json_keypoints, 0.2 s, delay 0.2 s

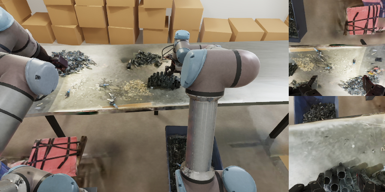R 685 -212 88, 0 0 -100, 10 99 0, 67. L 374 355 423, 49 -3 -87, 2 100 -2, 88. Camera -212 31 873, 69 -4 -72, -5 -100 0
{"right": {"points": [684.5, -212.0, 207.6, 680.2, -255.2, 87.6, 689.2, -169.0, 87.5]}, "left": {"points": [315.3, 357.9, 527.9, 375.1, 408.6, 422.3, 372.7, 301.1, 424.1]}}

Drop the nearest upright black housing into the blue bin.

{"right": {"points": [686.7, -210.8, 207.6, 682.2, -254.0, 87.7, 691.4, -167.8, 87.6]}}
